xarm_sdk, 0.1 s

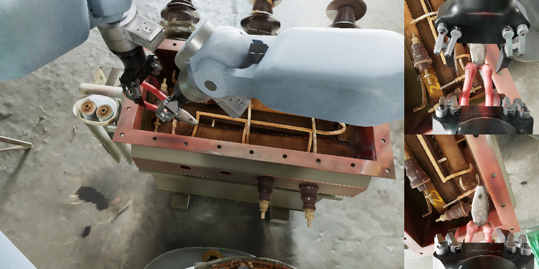R 454 125 754, 24 41 -88, -87 50 0, 69. L 474 165 748, -8 -11 -99, -86 51 2, 58. Camera 108 28 1380, 40 2 -92, 4 -100 0
right.set_servo_cartesian([453.9, 125.3, 754.4, -179.7, 28.1, -119.8])
right.set_gripper_position(569)
left.set_servo_cartesian([473.7, 165.5, 748.3, 179.1, -8.2, -120.2])
left.set_gripper_position(473)

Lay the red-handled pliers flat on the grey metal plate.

right.set_servo_cartesian([451.9, 124.3, 752.1, -180.0, 27.7, -119.9])
right.set_gripper_position(575)
left.set_servo_cartesian([475.7, 165.4, 750.1, 179.6, -8.1, -120.2])
left.set_gripper_position(133)
